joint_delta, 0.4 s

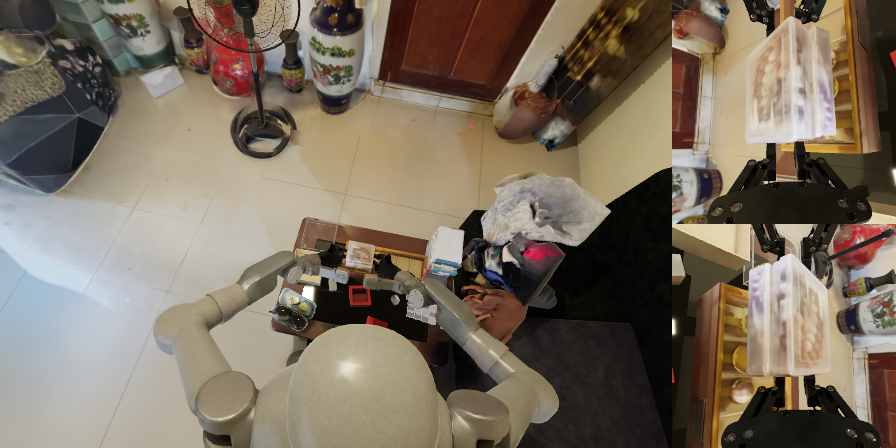R joints 24 43 -59 -91 -14 9 14, 482 -88 170, 62 55 -56, 71 -10 70, 17. L joints -51 37 89 -78 0 -3 -12, 498 26 171, 46 -69 -57, -71 10 -69, 16. Camera 69 42 1350, 42 1 -91, 6 -100 1

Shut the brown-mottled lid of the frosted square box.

R489447475615418430377499 L539429517623584442632501
